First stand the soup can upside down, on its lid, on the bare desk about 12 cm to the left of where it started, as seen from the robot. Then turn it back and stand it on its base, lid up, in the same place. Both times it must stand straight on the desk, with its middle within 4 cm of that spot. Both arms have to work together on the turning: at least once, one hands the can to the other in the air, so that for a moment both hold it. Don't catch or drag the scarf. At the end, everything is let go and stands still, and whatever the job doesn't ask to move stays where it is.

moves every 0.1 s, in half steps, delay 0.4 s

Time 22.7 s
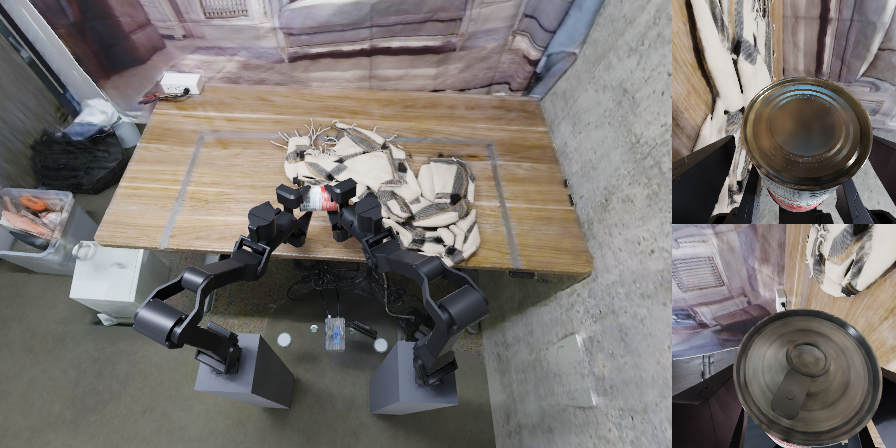C560 R492694383442519579501597477062 L482693379553520582500403524086

hold
hold
hold
hold
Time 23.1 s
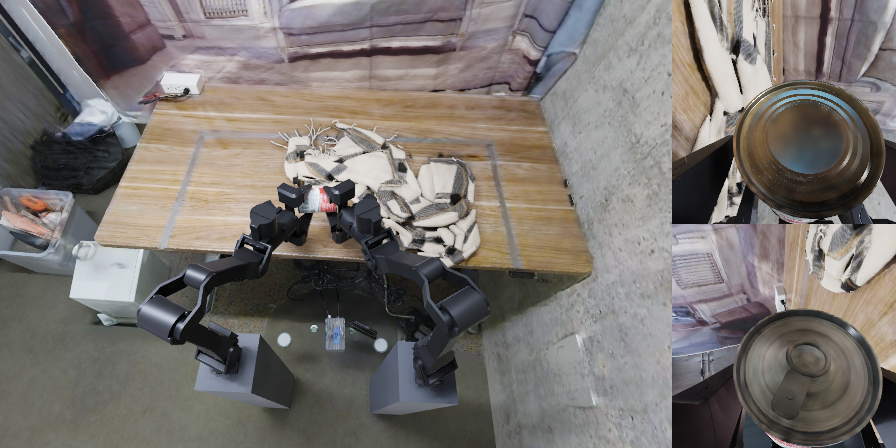C560 R491694382442519579501597477062 L482693380553520582500403524086

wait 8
L500498500500500498460
L500498500500500498460
L500500500502500500460
L500500502500500500460
L500500502500500500460
L502500500500500498460
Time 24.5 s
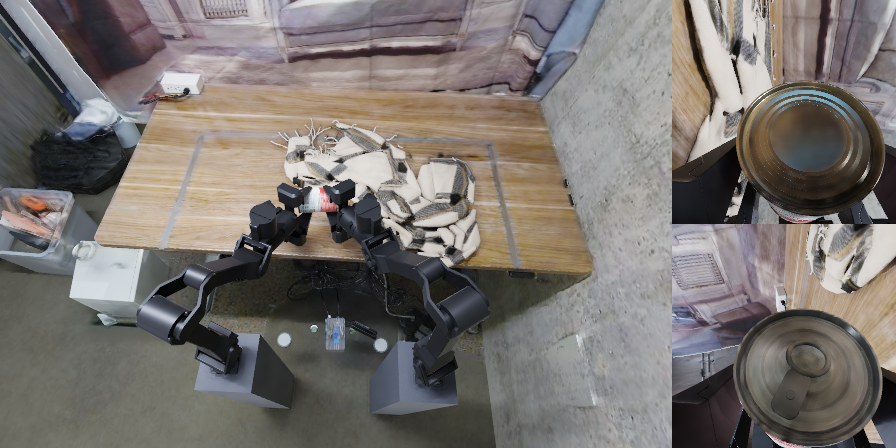C560 R491693382442519579501597477062 L482693379553520582500403524063

hold
hold
hold
hold
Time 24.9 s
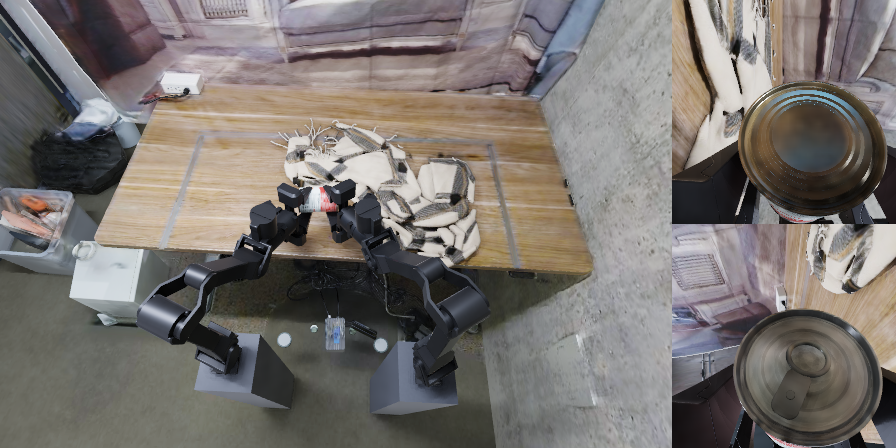C560 R491693382442519579501597477062 L482693380553520582500403524062

hold
R500500500500498500525
R500500498500498500525
R500498498500500500523
R500500500
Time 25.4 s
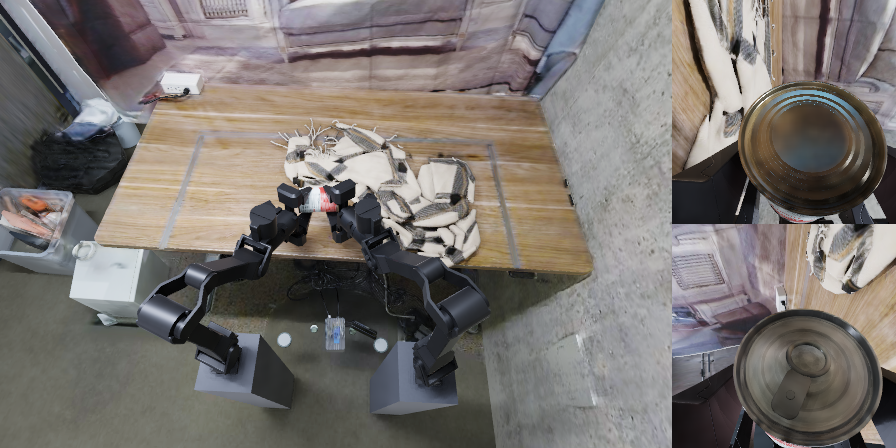C560 R491693382442519579501597477062 L482694379553520582499403524062

R498504500
hold
hold
hold
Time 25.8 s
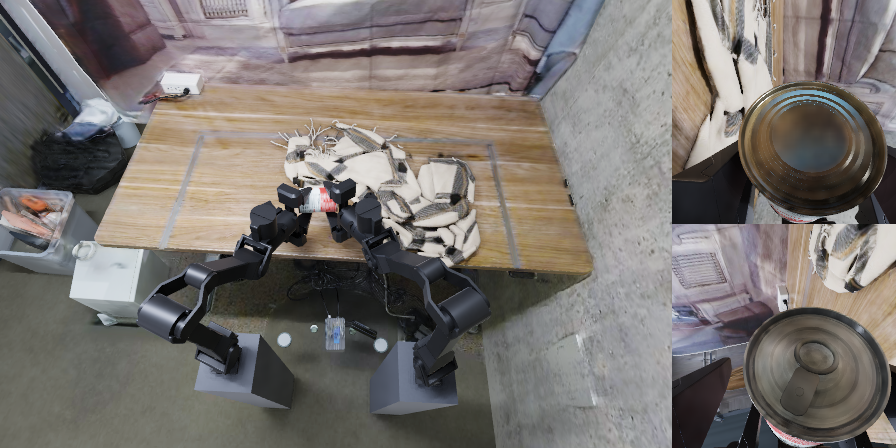C560 R491693382441519579501597478086 L482694379553520582499403525062

R504500492 L488498499
R511498487 L478498495500496500490
R511498485 L472500493500494502490
R511496485 L472502493500494502490
R509494488 L470504493502496506490
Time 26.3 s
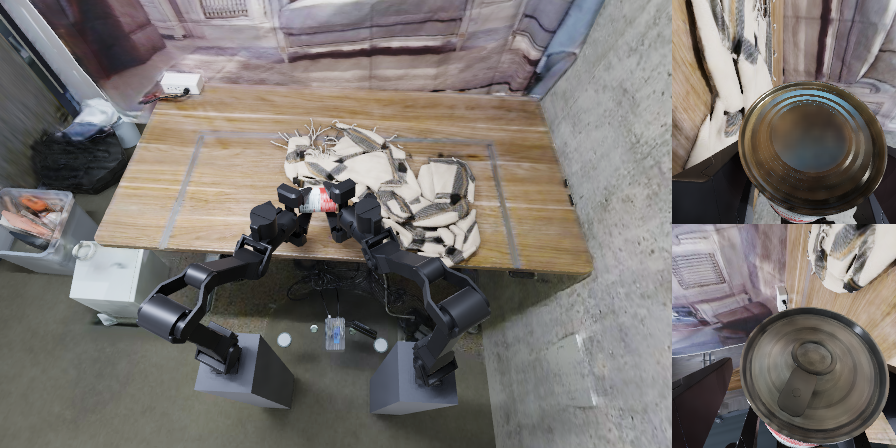C560 R491693381441519579501597477086 L482694379553520583499403524062

R507498488 L472508491505498512490
R508498490 L476510491507504524490
R506496492 L476514491510506534490
R506496492 L479518489510510538490
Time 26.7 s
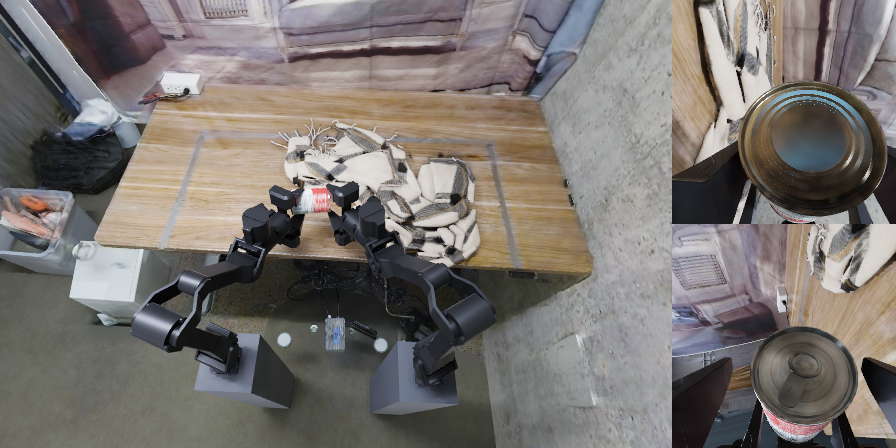C560 R493692379442519579501597477086 L476694378549521585499403524062

R504498492 L482520491510510538490
R506498494 L482522491510510538490
R504500494 L484526491510510538490
R504498494 L486524491510510538490
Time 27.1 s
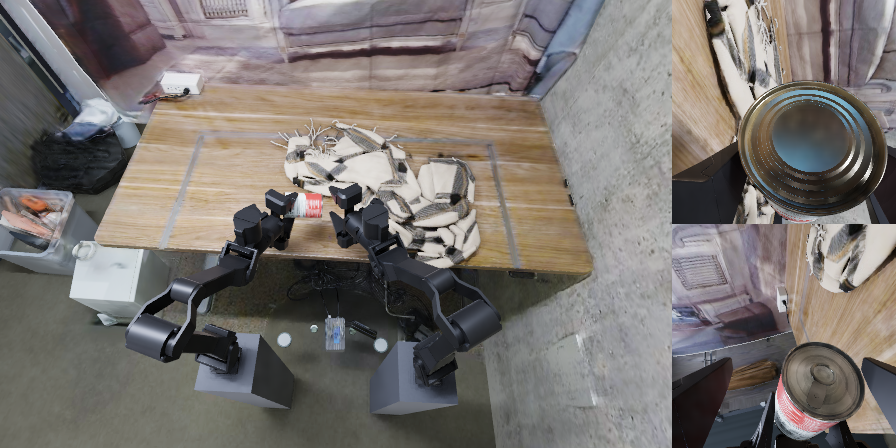C560 R495692377442519579501597477086 L471696376548526584520404518062

R504498494 L486524491510510538490
R504500494 L486526493510510536490
R504500494 L488528493508510536490
R502498496 L494516496505506522490
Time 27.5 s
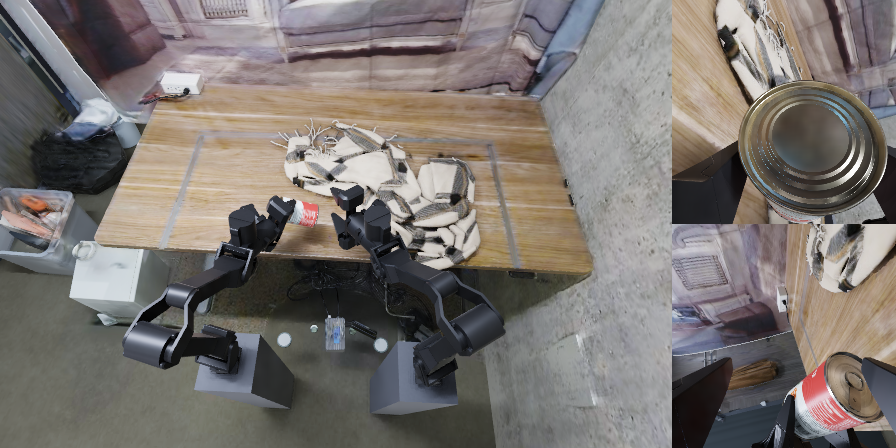C560 R496691376442519579501597477086 L468700374547533582545411510062

R502500496 L492516498505506524490
R500498494 L492518496507508528490
R502500494 L494514496505508522490
R502498494 L494514498505508524490
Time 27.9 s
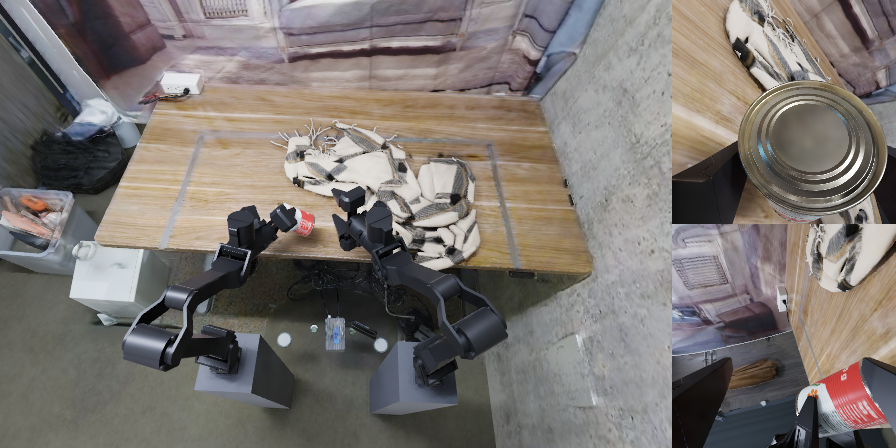C560 R497691375442519579501597477086 L466705373545539580565424501062

R504498496 L494516498505508530490
R502500496 L496510498505508524490
L496512498505508524490
L496512500507508528490
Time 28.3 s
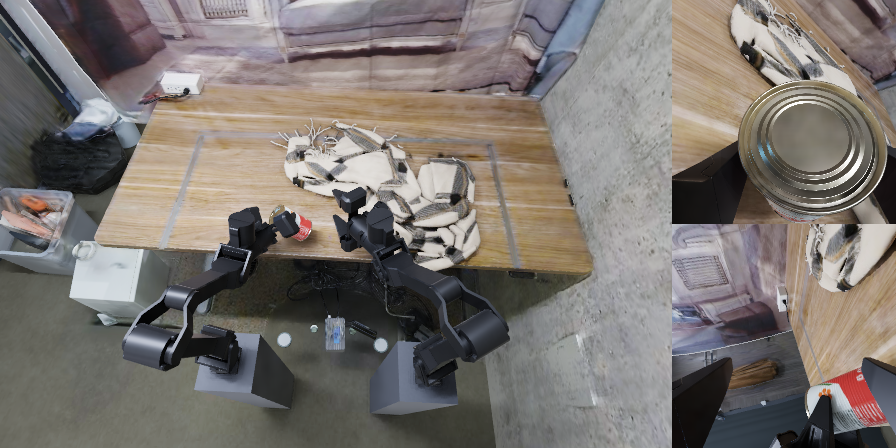C560 R497691374442519579501597477086 L465707372543542580574433496062

L498508500505508524490
L496510500505508524490
L498510498507510528490
L498508498505508524490
